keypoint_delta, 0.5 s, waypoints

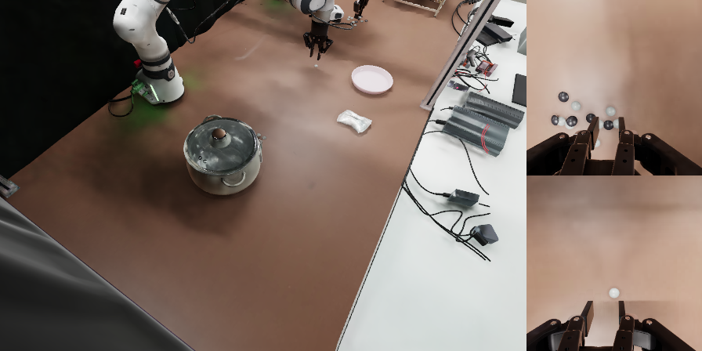R 246 798 1183, 2 100 1, 84 -1 -54, 35. L 509 796 1536, 1 100 2, -64 2 -77, 28. Camera 855, 0 84 54, 100 0 0

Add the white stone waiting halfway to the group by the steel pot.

R512526500499498496491500500 L503529502502498500497500493
